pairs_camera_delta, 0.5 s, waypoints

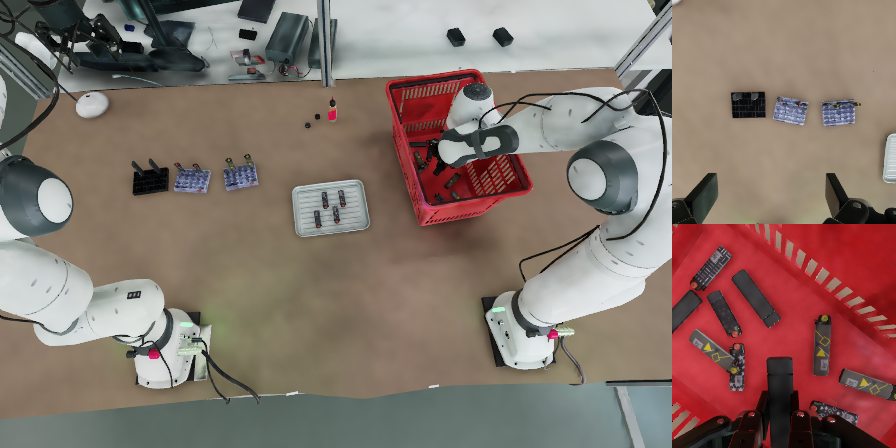R 360 -200 1244, 3 38 92, 77 58 -26, 21. L -563 -385 873, 2 41 91, 99 -15 4, 88. Camera 1166, -1 -41 -91

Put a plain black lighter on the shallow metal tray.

R: position x=-2 y=+6 z=-16 rotation rx=-1.7 ry=-1.0 rz=+0.6 grip=-21
